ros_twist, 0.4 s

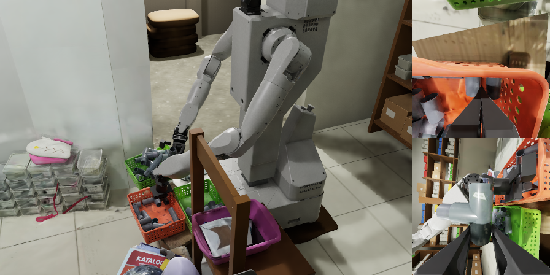R 430 -63 224, 36 93 -8, 10 -13 -99, 38. L 548 20 38, 4 -20 -98, -99 -15 -1, 0. Base. Camera 792 1455 1411, -27 -78 -56, -95 32 0

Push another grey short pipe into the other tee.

right_twist: {linear: {x: 0.000, y: 0.000, z: 0.000}, angular: {x: 0.00, y: 0.00, z: 0.00}}
right_gripper: {position: 0.000}
left_twist: {linear: {x: 0.000, y: 0.002, z: -0.016}, angular: {x: 0.00, y: 0.00, z: 0.00}}
left_gripper: {position: 0.000}
cmd_vel: {linear: {x: 0.000, y: 0.000}, angular: {z: 0.000}}
